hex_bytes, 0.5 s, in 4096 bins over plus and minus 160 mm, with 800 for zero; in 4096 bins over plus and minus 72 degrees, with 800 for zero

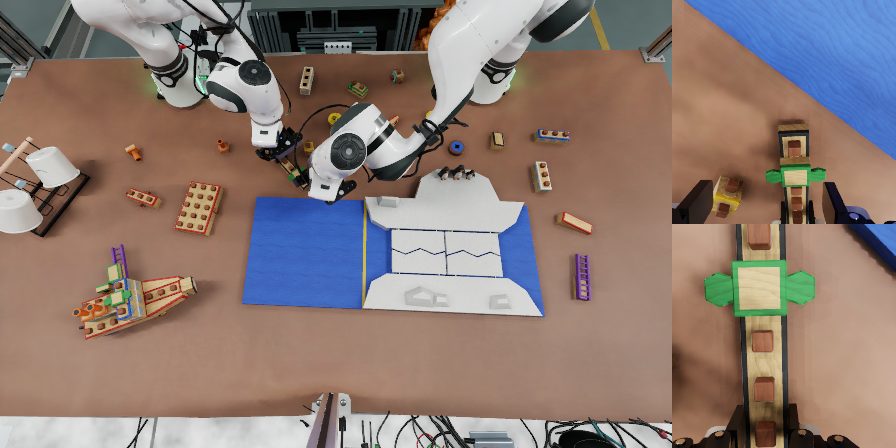R -198 915 554, -1 100 0, -76 -1 -65, 32. L -86 846 458, -29 89 34, -80 -3 -60, 80. Camera 936, -2 94 33, 100 2 0

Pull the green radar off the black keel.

803803804800800800FFF8078037FE80A8038021BE
